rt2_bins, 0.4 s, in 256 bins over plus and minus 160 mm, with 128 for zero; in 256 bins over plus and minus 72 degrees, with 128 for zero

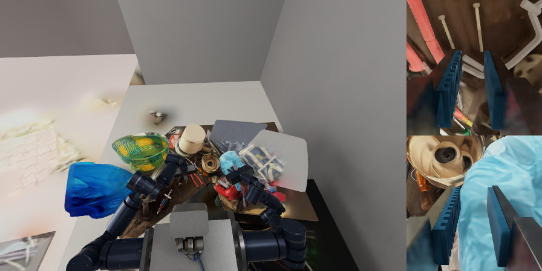R 453 -245 227, 65 30 -70, 42 -91 0, 19. L 489 78 77, 16 2 -99, -20 98 -1, 16. Camera -41 -35 1249, 62 -3 -79, -5 -100 0

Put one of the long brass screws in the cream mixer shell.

0 128 128 128 128 128 128 204 126 135 93 130 129 141 218
